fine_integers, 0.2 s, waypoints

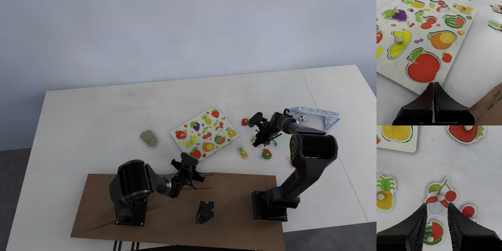R 293 -309 50, 11 9 -99, 64 -77 0, 26. L 191 14 16, 61 -41 -68, -55 -83 0, 0. Camera -98 40 976, 46 -1 -89, -3 -100 -1
29319,-30868,5029,-29038,-10514,-2003,2584,19058,1356,1648,25695,-7684,11229,0

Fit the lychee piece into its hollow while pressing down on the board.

29676,-30993,4934,-29091,-10343,-2170,2618,18443,1924,688,26058,-7809,10686,0
